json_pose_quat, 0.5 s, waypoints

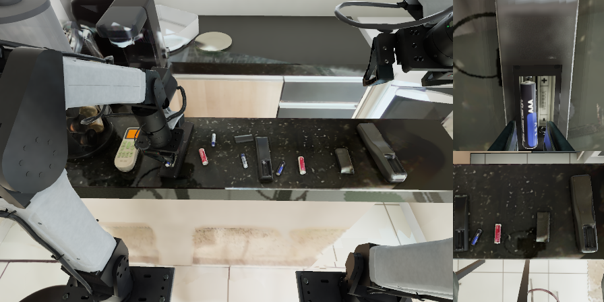R 271 -265 303, 46 3 -89, 2 -100 -2, 98. L 294 178 40, 7 -1 -100, -14 -99 0, 20. Camera -84 8 550, 62 3 -78, 3 -100 -1
{"right": {"position": [0.271, -0.265, 0.303], "rotation": [0.013, -0.972, -0.009, -0.235], "gripper": 0.098}, "left": {"position": [0.294, 0.178, 0.040], "rotation": [0.002, 0.997, -0.070, 0.038], "gripper": 0.020}}

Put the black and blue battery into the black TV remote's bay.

{"right": {"position": [0.272, -0.265, 0.303]}, "left": {"position": [0.295, 0.143, 0.082], "rotation": [0.002, 0.995, -0.088, 0.049], "gripper": 0.019}}
